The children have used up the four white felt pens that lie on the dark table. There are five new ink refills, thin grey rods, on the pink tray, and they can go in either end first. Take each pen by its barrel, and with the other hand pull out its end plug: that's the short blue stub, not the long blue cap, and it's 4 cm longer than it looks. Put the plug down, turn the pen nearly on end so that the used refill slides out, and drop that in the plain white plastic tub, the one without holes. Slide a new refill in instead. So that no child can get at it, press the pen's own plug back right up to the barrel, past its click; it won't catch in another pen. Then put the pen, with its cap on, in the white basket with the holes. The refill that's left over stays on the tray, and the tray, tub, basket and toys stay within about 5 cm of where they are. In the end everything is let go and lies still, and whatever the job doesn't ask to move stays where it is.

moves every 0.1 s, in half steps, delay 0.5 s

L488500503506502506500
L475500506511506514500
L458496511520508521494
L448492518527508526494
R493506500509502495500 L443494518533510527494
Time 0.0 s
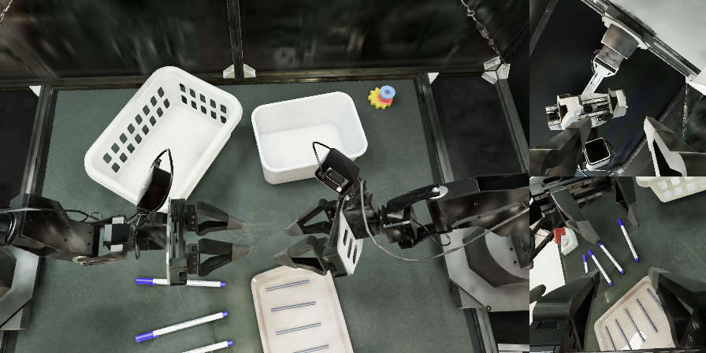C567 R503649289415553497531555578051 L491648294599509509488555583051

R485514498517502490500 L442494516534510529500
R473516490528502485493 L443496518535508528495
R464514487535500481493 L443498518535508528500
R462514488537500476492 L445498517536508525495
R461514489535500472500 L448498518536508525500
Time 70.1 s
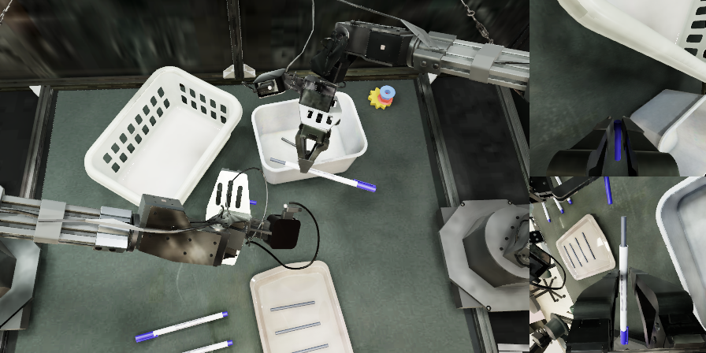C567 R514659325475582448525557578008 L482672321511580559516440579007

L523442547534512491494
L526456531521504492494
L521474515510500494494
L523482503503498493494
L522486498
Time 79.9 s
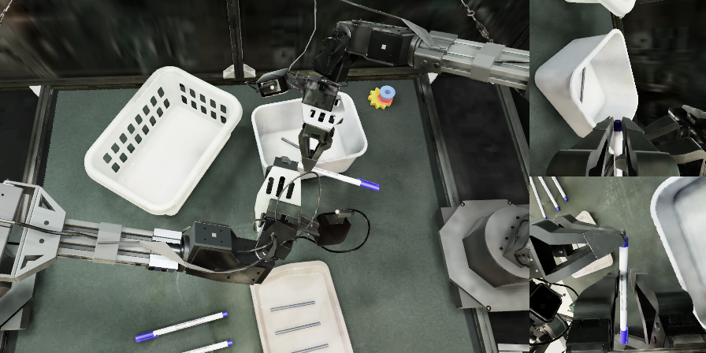C567 R515660325476582448527557578008 L506658330526549583516413546007

R507504508 L496490500
R506504506 L496488500
R505504504 L484490505
R503502505 L478496506
R502502503 L477498509
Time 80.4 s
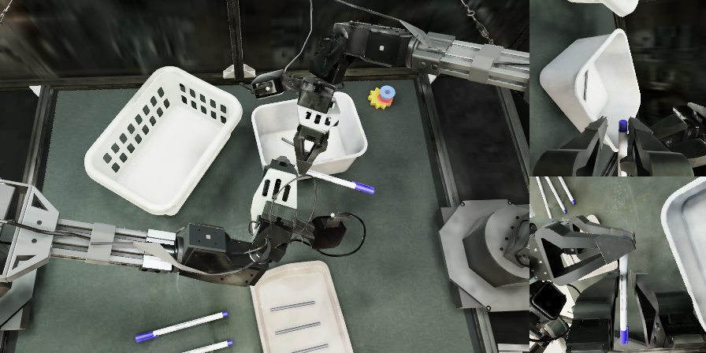C567 R513658324475581448524558578008 L506659329527549583517413546020

L486498508
L487498510
L486498511
L482498513
L482498516
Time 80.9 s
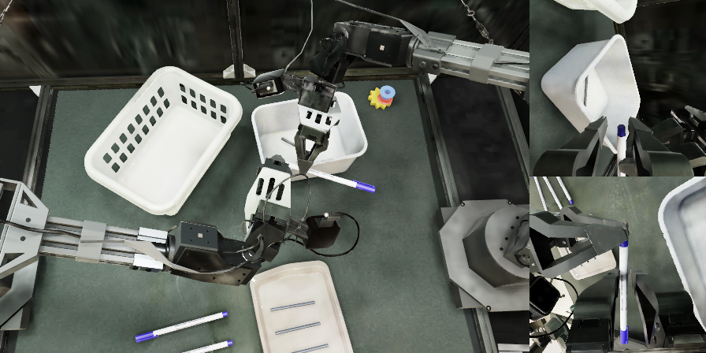C567 R513659324475582448525557578008 L503658329528550582518413546020

L480500517
L486500515
L492500514
L496500512
L496502512
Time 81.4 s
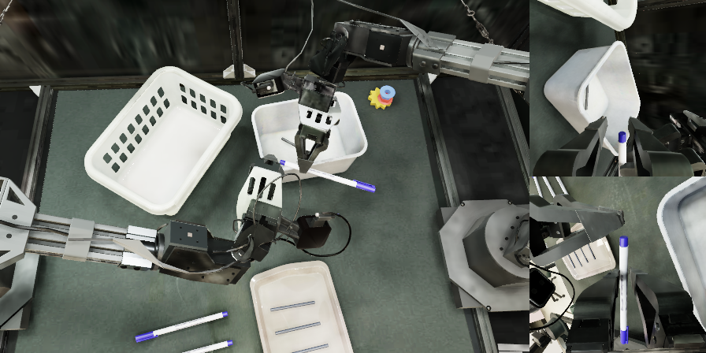C567 R513659325475582448525557578008 L500658329528550582518413546020

L496502512
L496502512
L496502509
L499500505
hold
hold
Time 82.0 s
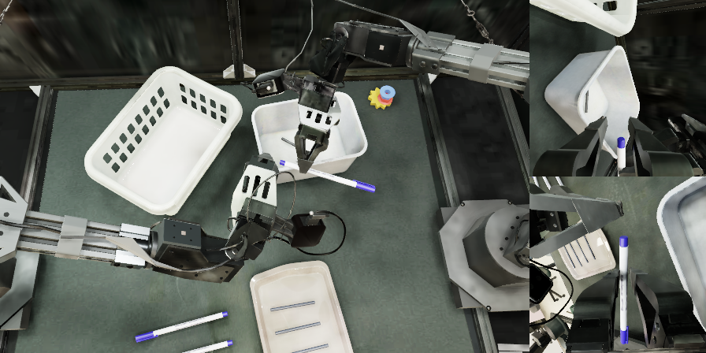C567 R513659325475582448525557578008 L498658330528550582518413546020

hold
L474500492500506500500
L447498485500512500500
R486494504503496505493 L430494477500518500500
R473488509505494509493 L425496473500522500500
R462482511507492512493 L426500466500524500500
R471488506506492510493 L448504473501516502500
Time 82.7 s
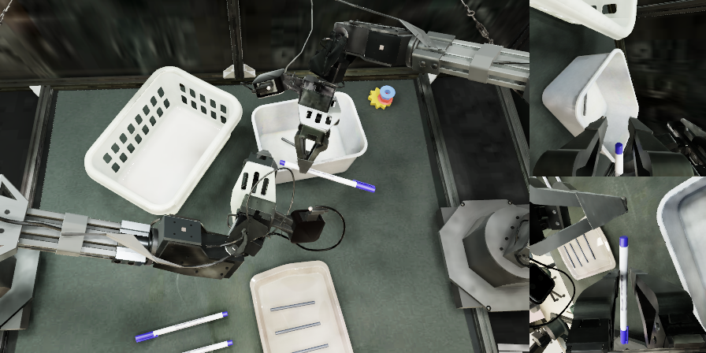C567 R513659325475582448525557578008 L497658331528549582517413546020

R459482506508490514493 L447506474502516503505
R444476508511486519493 L437508473500518504505
R433470510513482522493 L426506470499522503500
R451478504509486515493 L446508476499516503500
R451476504509488515493 L446510476500516504500
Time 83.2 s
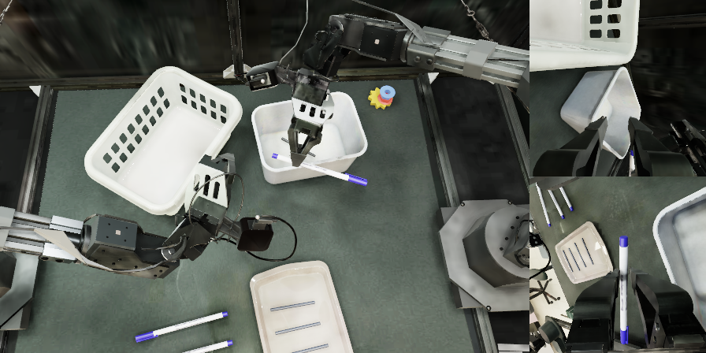C567 R509657328472582450520556581008 L481656328539549578521413544020

R446474507511486519493 L435510474500518504500
R436468510514484524493 L425510468500520504500
R453476503510488517493 L446512476500516504500
R453476503510488517493 L444516477501516506500
R447474504512486521493 L436516475501518506500
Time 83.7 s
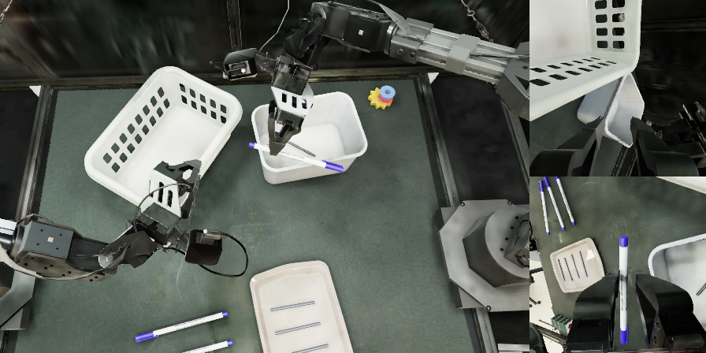C567 R499653331467582454506551586008 L468655324548549573526413542024

R439468507514484524493 L424514471501520506500
R453476500510488517493 L446516476501516506500
R445472503512486521493 L448518480502514508500
R432466508517480527493 L443520479503516510500
R443468506513484522493 L455520480502514508500
